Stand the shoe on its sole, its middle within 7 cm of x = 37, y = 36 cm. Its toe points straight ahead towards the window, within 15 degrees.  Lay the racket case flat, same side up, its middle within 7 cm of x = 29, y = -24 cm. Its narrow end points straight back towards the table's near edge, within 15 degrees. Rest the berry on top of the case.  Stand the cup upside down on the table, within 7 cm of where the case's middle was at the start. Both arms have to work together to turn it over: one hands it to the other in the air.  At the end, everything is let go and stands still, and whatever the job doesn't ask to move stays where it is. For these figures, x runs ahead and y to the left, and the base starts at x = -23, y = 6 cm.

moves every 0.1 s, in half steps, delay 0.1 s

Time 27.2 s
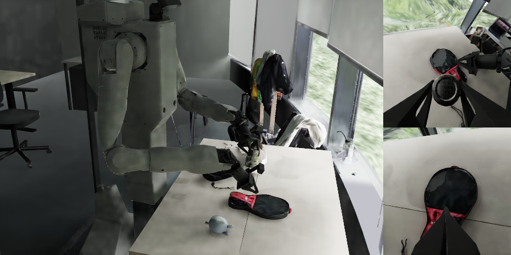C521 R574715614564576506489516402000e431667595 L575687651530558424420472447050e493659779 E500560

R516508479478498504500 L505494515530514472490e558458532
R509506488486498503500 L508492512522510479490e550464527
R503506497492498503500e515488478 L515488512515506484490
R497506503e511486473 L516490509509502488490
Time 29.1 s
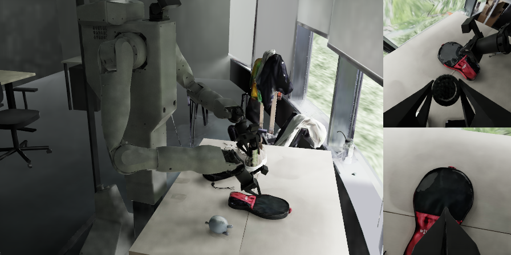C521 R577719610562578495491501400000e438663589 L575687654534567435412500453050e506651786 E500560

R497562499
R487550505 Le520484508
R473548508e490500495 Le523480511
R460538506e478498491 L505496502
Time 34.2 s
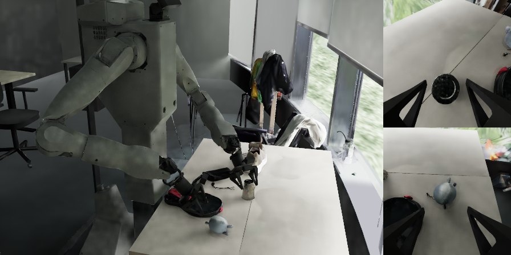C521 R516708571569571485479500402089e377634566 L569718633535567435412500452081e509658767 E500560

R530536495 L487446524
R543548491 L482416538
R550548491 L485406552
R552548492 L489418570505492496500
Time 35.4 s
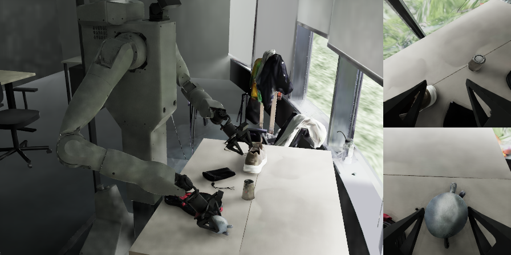C521 R531726569568571485479500402089e392648572 L570688674566566465437523426081e495651793 E500560

L493502511
L496502499
hold
hold
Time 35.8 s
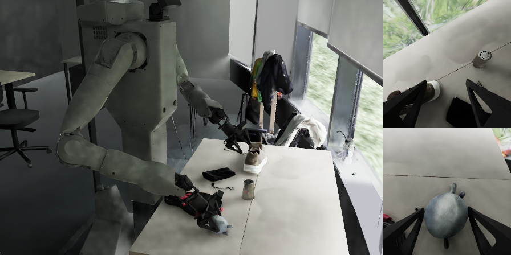C521 R531726569569571485479500402089e392648572 L569689675566567466438524425081e493651795 E500560

hold
R500500500501500497464
R500500500502500499464
R499500498500500500478
R502500499500500500484
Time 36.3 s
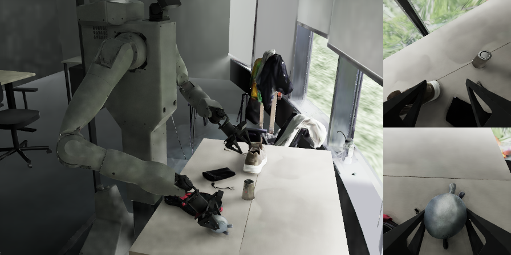C521 R531725569569571486479501402070e392648572 L569689675566567466438523425081e493650795 E500560

R502500499500500500484
R499500498500500500484
R496476506 L503502520503492497467
R496452512 L507502542506484494467
R489430540 L509506573511476490480
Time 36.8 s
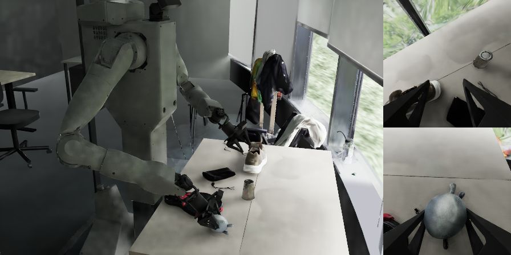C521 R531724571569571487480501402070e391647572 L570688677568566469441525424059e492650795 E500560

R479422552 L504516592513472489500
R464454588 L504520605515468488500e419516510
R456488607 L505518607517466488500e406526498
R452508620e460522559 L502518612517460488500e389536481
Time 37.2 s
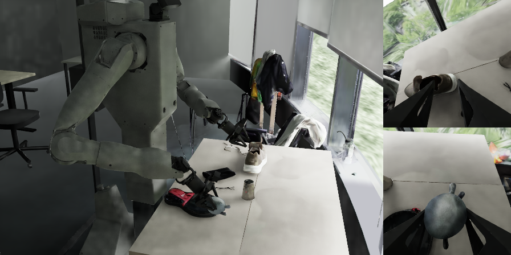C521 R527710581570570485479500402070e385645573 L574688695579561488459537416047e483651798 E500560

R452510621e460526566 L492528613516460490500e371542466
R456508614 L492530601514466491500e379538459
R458508609 L493526592514468491500e394534453
R473518573 L486526556508480497500
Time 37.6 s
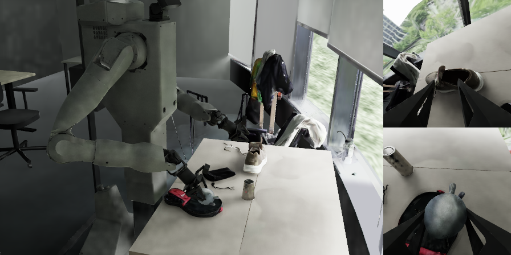C521 R517713607569571486480500402070e378649584 L577689718585550517488550414047e464657793 E500560

R483528548 L485520524503490501500
R492534524 L497506514e461516469
R495536510 L505496509e458520460
R499520504 L495502498
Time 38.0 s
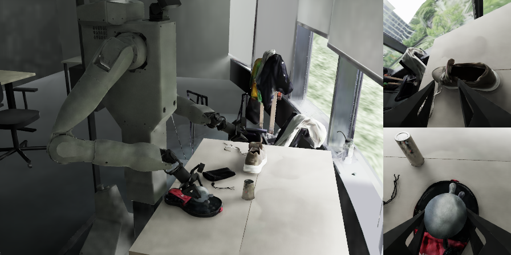C521 R513719615569572487480501402070e376651589 L577690722584549522492552415047e456660789 E500560

R503506501 L483518489498500505500
L494506502
hold
hold
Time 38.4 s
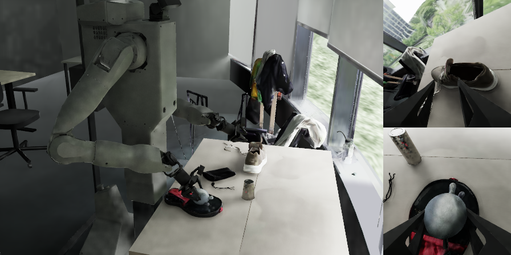C521 R513720614569571486480501402070e377652590 L575691721584550521492550414047e452661785 E500560

hold
hold
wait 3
R500500500500500500521 L517512507501500502500
R500500500500500500521 L533526516501498504500
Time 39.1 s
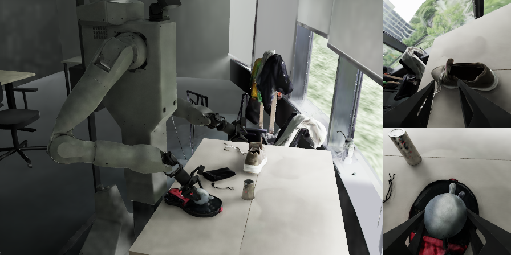C521 R514720614569571486479501402073e377652590 L575692721583551522492551414047e453662784 E500560

R500500500500500500516 L544536522500496506500e504518463
L552528521e505522454
R488478502 L549530518499494503500
R478456504 L541540507496498508500
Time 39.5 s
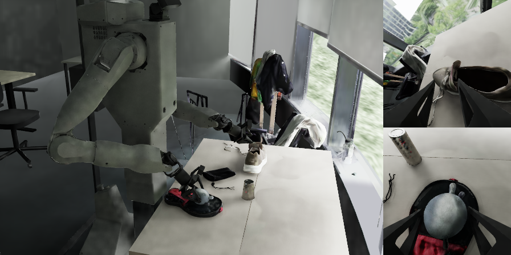C521 R514719614569571486479501402089e375650589 L584700726581554524491551414047e455664780 E500560

R463428505 L541526515
R446418498 L540514515501496502500e516512475
R442418476 L520510508e501512474
R441424460e441428462 L504506499
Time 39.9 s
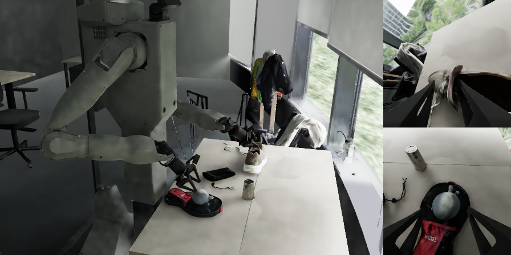C521 R508705615570570487479502402089e370645586 L591703730579555526492551415047e458666777 E500560

R445438435e446416449 L496504489
R443450425 L499502492
R446458428 L500502494
R451460428 L498502494
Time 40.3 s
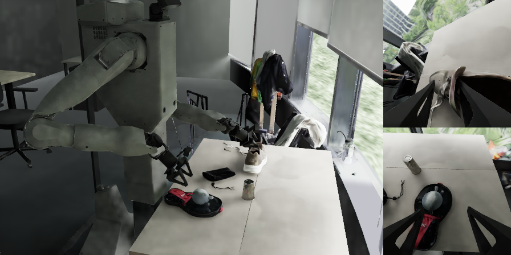C521 R499693600570570485478501402089e361630577 L591704730579555527493552415047e458667775 E500560

R461472452 L498502494e489504487
R468482469e483438466 L498502494e488506485
R480496490 L498502494
R490500502
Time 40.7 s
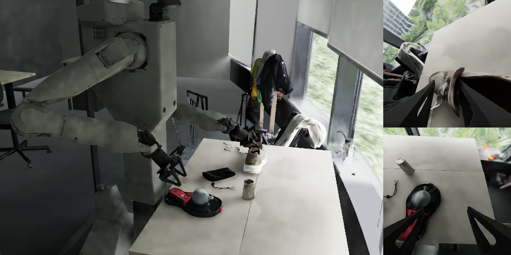C521 R493687590569570484478499402089e357616569 L591703730579555527493552415047e457667773 E500560

R498502505
hold
hold
hold
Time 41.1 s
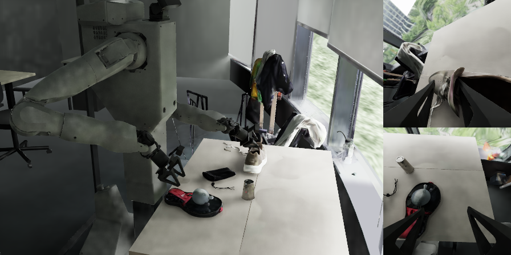C521 R493687590569571485479499402089e356615568 L591703729579555527493551415047e457667773 E500560

L500500500500502500460
L500500500500502500460
L501496508503498497467
L501496508503498497487
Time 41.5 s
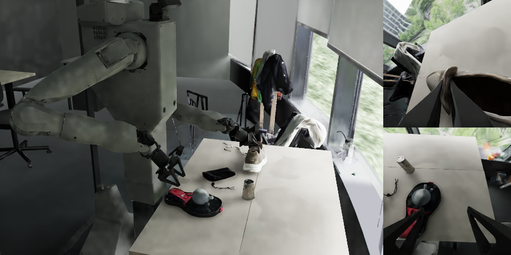C521 R493687590569571485479500402089e356615568 L591704728579557525491550414013e457667773 E500560

L501498504502500499489
L501498504500500500489
L501498502500500500489
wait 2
L501474502504502499490
L501448502508504497490
